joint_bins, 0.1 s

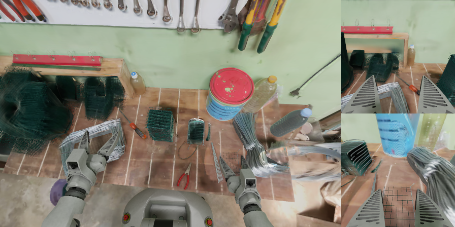R joints -73 -11 4 -88 3 -48 12, 456 -308 16, 78 5 -62, 6 -100 -1, 88. L joints 68 0 0 -102 1 55 1, 514 241 181, 90 3 -44, 2 -100 -1, 119. Base. Camera 322 -86 857, 39 7 -92, 4 -100 -6

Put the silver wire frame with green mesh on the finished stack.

128 127 127 129 128 130 129 175 128 128 128 128 128 128 128 252 128 128 128
